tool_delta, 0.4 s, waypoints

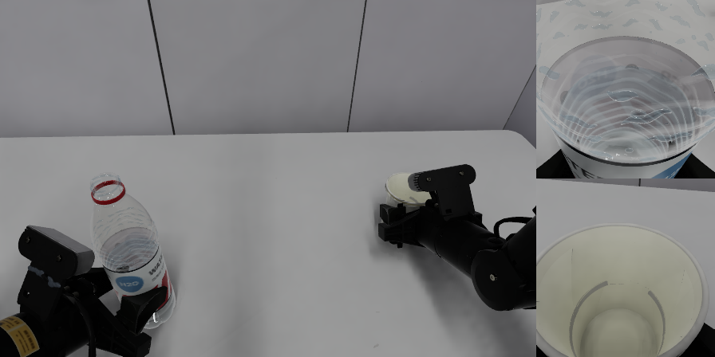R 212 404 407, -16 44 88, 98 0 17, 57. L -159 381 253, 45 46 77, 87 -1 -50, 56. Camera 446, 0 64 77, 100 0 0

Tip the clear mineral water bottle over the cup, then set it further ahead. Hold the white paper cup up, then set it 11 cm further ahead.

R510499497500500500498 L512499497501500499497
